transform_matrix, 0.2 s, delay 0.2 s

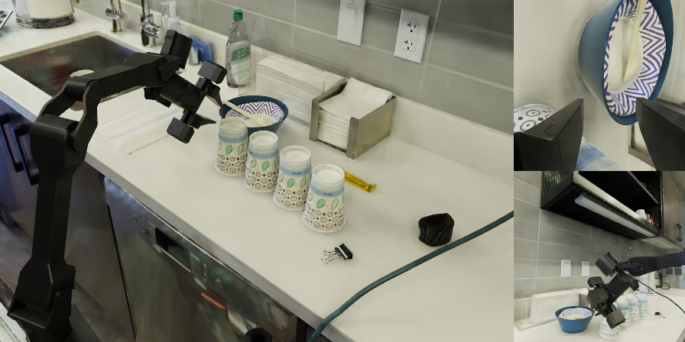R 515 201 108, 73 4 -68, 68 5 73, 34. Camera -76 -648 659, 53 63 -57, 76 -64 0
matrix: -0.062 0.677 0.734 0.515 0.998 0.052 0.036 0.201 -0.013 0.734 -0.679 0.108; gripper: 0.034

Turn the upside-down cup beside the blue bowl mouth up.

matrix: -0.235 0.505 0.831 0.460 0.918 0.397 0.018 0.162 -0.320 0.767 -0.556 0.122; gripper: 0.061
